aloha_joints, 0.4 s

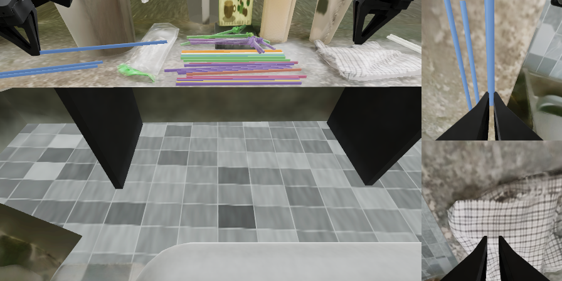R joints -118 38 -100 -65 35 23 -85, 517 -252 67, 2 0 -100, 98 -21 2, 11. L joints -119 63 -102 -75 25 12 -80, 459 391 65, 14 3 -99, -97 -22 -14, 4. Torso joints 280. Base. Camera 63 59 225, 70 0 -72, 0 -100 0
[-2.081, 1.091, -1.772, -1.306, 0.435, 0.205, -1.395, 0.05, -2.059, 0.666, -1.747, -1.128, 0.618, 0.409, -1.478, 0.12, 0.280, 0.000, 0.000, 0.000]

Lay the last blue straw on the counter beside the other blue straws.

[-2.045, 1.129, -1.772, -1.236, 0.405, 0.136, -1.376, 0.03, -1.985, 0.534, -1.665, -1.006, 0.572, 0.337, -1.518, 0.13, 0.280, 0.000, 0.000, 0.000]
